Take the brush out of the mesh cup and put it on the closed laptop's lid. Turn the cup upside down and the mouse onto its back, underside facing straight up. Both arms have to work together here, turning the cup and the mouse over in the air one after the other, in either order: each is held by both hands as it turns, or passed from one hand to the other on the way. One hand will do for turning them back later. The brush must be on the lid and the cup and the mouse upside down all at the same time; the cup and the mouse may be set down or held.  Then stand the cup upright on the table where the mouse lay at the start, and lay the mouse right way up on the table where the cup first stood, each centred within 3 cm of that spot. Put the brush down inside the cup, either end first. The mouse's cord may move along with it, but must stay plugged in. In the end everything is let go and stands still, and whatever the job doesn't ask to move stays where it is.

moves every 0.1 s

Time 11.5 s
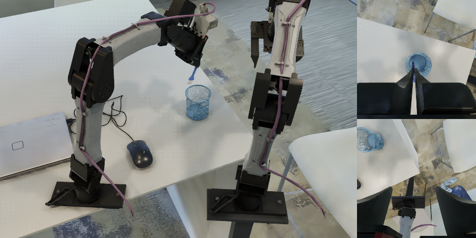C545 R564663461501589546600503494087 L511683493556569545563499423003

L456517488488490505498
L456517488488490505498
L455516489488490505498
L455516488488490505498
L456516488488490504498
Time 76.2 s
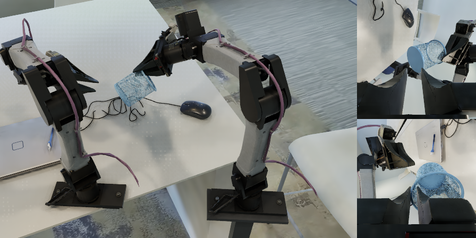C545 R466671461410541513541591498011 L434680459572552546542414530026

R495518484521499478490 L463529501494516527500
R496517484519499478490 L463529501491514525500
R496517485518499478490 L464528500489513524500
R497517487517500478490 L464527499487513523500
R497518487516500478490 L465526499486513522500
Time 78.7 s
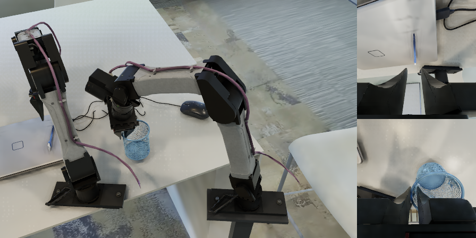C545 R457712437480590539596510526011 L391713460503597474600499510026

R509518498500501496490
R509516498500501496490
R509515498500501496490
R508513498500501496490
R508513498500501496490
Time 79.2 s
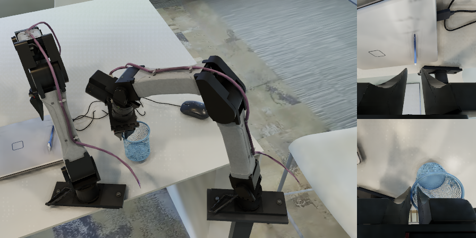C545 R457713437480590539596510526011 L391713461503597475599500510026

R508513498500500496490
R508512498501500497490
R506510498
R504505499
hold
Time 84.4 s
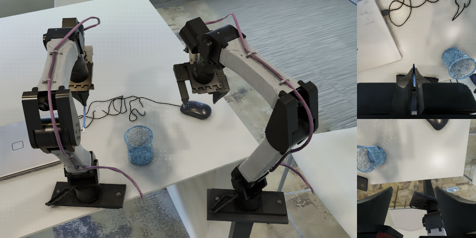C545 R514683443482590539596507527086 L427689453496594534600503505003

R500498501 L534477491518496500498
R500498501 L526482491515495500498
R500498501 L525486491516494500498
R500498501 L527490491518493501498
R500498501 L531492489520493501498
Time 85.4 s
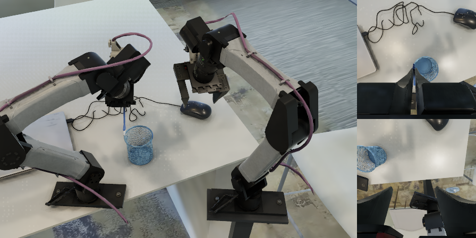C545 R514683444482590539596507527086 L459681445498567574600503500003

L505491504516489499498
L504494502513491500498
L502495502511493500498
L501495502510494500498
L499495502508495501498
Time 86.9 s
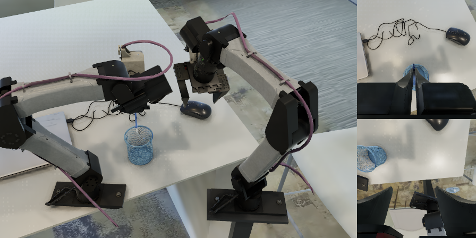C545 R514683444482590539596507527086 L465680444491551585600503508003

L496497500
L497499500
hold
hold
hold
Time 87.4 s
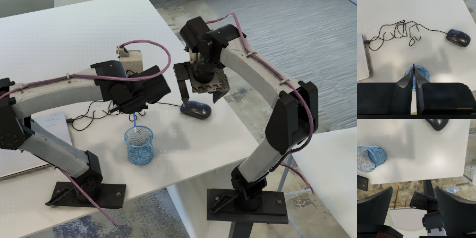C545 R514683444482590539596507527086 L465679444491550586600503509003

hold
L501504500
L502507500
L504516500
L506523500
L504531500
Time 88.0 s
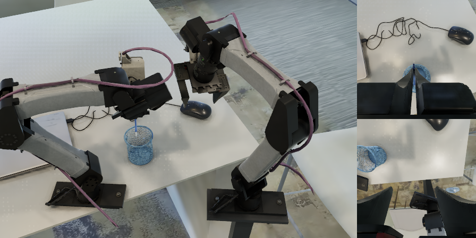C545 R514683444482590539596507527086 L465684444491551586600504508003

L503533500
L501534500
L501534500
L500531500
L500528500
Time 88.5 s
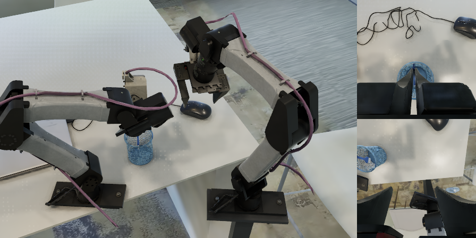C545 R514683444482590539596507527086 L465699444491551586600504508003

L501523500
L501520500
L501515500
L501512500
L502507500
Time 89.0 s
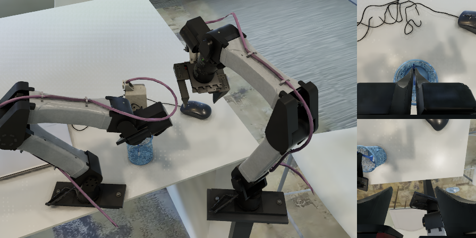C545 R514683444482590539596507527086 L465707444491550586600503508003

L502503500
L502501500500500500518
L502501501500500500518
L502501501500500500513
L502501501
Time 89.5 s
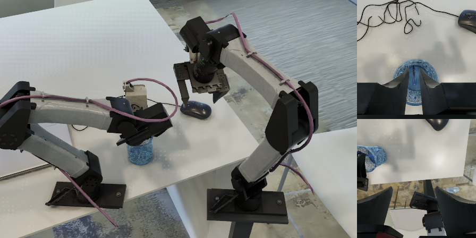C545 R514683444482590539596507527086 L465708444491550586600503508019

hold
hold
L501497499
L501493498
L501483496
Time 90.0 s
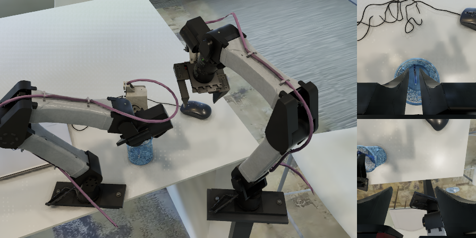C545 R514683444482590539596507527086 L464708443490551585599507508019

L504472496
L508456497501499495500
L509448498502499494500
L509442500502499493500
L508440501502499494500
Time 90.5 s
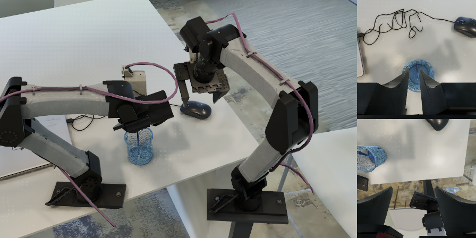C545 R514683444482590539596507527086 L465691442489551585599507508019

L506450501501499495540
L506463501501500496540
L504479500501500497522
L503488500
L503492500
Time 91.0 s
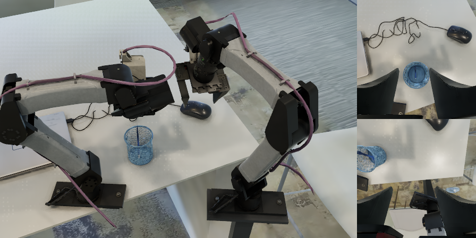C545 R514683444482590539596507527086 L466681442490551586600504509059

L502492500
L502492500
L502492500
L502494500
L501497500
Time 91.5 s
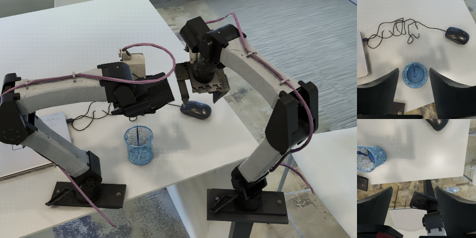C545 R514683444482590539596507527086 L466680442491550586600503509059

hold
hold
hold
hold
hold
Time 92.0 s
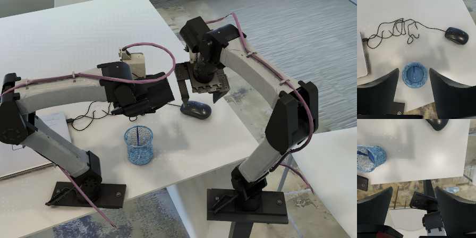C545 R514683444482590539596507527086 L466680442491550586600503509059

hold
hold
hold
hold
hold
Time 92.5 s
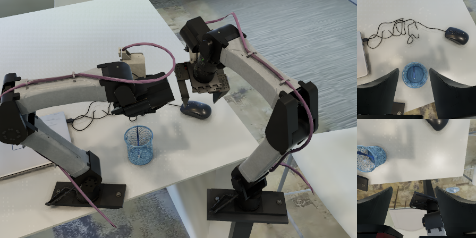C545 R514683444482590539596507527086 L466680442491550586600503509059

hold
hold
hold
hold
hold
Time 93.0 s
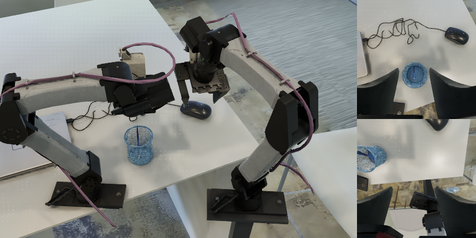C545 R514683444482590539596507527086 L466680442491550586600503509059

done
